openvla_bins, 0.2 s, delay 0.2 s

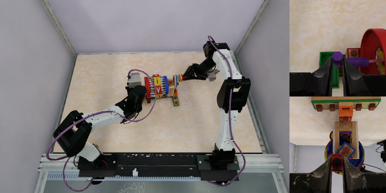R 228 -105 985, -47 47 74, 9 87 -49, 17. L -53 -51 962, -8 -69 72, 99 -10 1, 16. Camera 959, -4 -50 -87

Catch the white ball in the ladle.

128 128 128 128 128 128 10 128 128 128 128 128 128 2
